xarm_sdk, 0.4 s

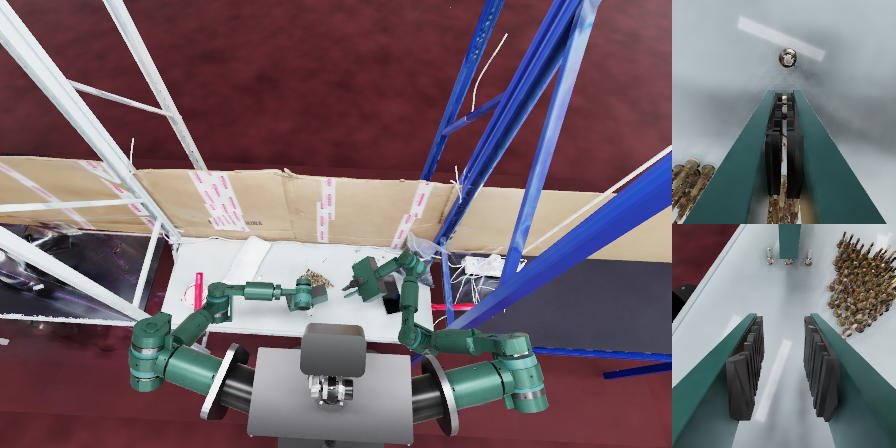R 343 -37 96, -24 66 -71, 94 33 -1, 23. L 298 112 30, 0 -1 -100, -34 94 -1, 3. Camera -93 -2 1517, 46 1 -89, 5 -100 1
right.set_servo_cartesian([343.3, -36.5, 96.3, -178.9, -44.7, 108.4])
right.set_gripper_position(243)
left.set_servo_cartesian([298.0, 112.1, 29.5, -179.7, -0.1, -159.9])
left.set_gripper_position(37)

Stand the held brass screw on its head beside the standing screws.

right.set_servo_cartesian([343.3, -36.5, 96.3, -178.9, -44.7, 108.3])
right.set_gripper_position(240)
left.set_servo_cartesian([297.7, 112.3, 29.0, -179.7, -0.1, -159.9])
left.set_gripper_position(199)
